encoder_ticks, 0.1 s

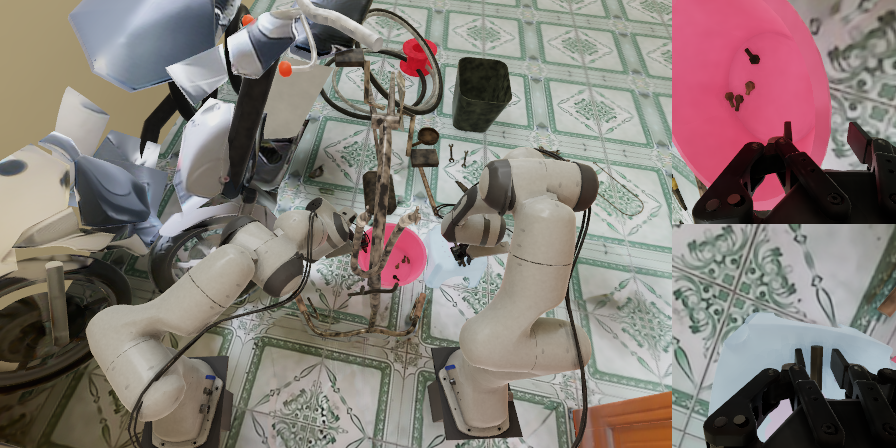R joints -4 42 -8 -132 4 164 -23, 414 -509 164, -20 -2 -98, -13 99 0, 32. L joints -48 75 8 -73 -73 149 18, 501 -125 105, -7 -48 -87, 4 87 -49, 57. Camera -183 11 1424, 53 -3 -85, -4 -100 1
2002,2529,1958,545,2089,3908,1783,32,1496,2905,2134,1215,1221,3738,2253,57

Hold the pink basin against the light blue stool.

2015,2487,1945,525,2084,3877,1792,36,1503,2763,2144,1054,1223,3721,2284,56
